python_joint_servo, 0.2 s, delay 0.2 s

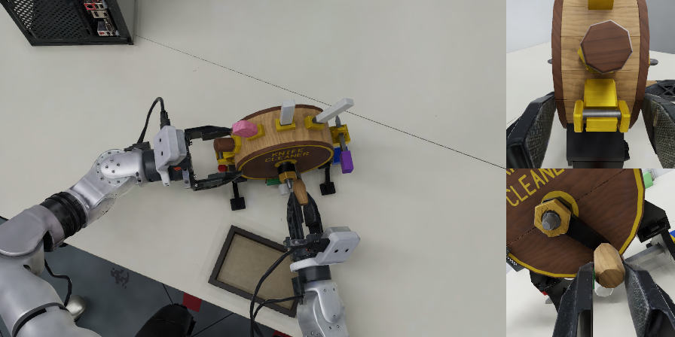R joints -13 -20 29 -5 51 -2 0, 340 -23 84, 86 51 0, 44 -74 -52, 18. L joints -49 63 -69 19 -78 -32 -39, 357 98 130, 53 -85 -2, -85 -53 0, 62. Camera 105 -38 942, 28 11 -95, 37 -93 0
right.servo_j([-0.225, -0.342, 0.501, -0.086, 0.885, -0.036, 0.001])
right.gripper.move(0.018)
left.servo_j([-0.847, 1.104, -1.204, 0.334, -1.359, -0.552, -0.673])
left.gripper.move(0.062)

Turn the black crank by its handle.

right.servo_j([-0.206, -0.302, 0.562, -0.107, 0.818, -0.051, -0.041])
right.gripper.move(0.000)
left.gripper.move(0.021)
